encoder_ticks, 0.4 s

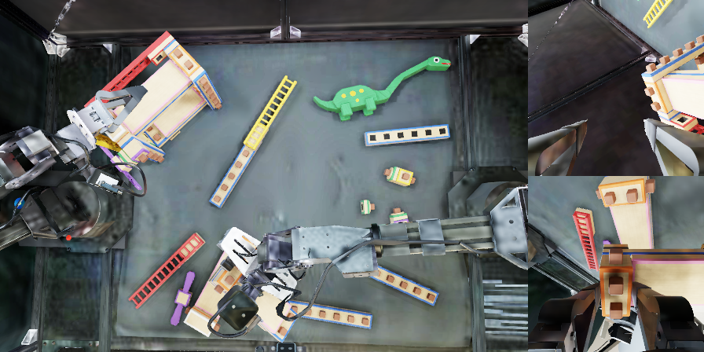R joints 6 19 -8 20 42 -56, -119 100 179, -30 56 -77, -66 -70 -26, 31. L joints 38 -54 53 6 25 107, 186 249 296, 59 -71 -39, 8 53 -84, 53. Camera -6 5 862, 10 6 -99, 0 -100 -6
2114,2268,1958,2279,2522,1414,31,2478,1429,2650,2113,2329,3271,53

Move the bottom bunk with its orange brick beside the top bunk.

2136,2312,1881,2262,2644,1240,0,2478,1429,2650,2113,2329,3271,54
